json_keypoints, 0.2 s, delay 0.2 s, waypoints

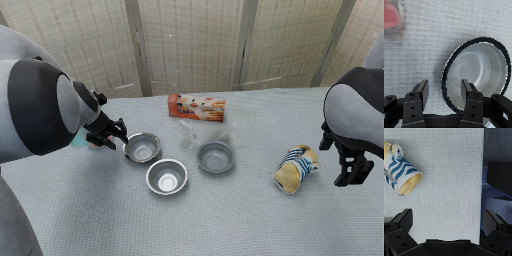R 330 -251 306, 0 1 -100, -100 -1 0, 85. L 586 304 78, 6 -36 -93, 18 -91 36, 41. Camera 7 49 794, 67 0 -75, -1 -100 -1
{"right": {"points": [330.4, -252.5, 425.9, 382.5, -250.9, 305.7, 277.5, -252.1, 306.1]}, "left": {"points": [578.8, 347.2, 189.9, 591.9, 276.6, 89.1, 580.7, 332.0, 67.1]}}

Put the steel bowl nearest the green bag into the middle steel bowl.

{"left": {"points": [575.3, 337.1, 167.5, 589.0, 266.6, 66.8, 577.6, 321.8, 44.8]}}
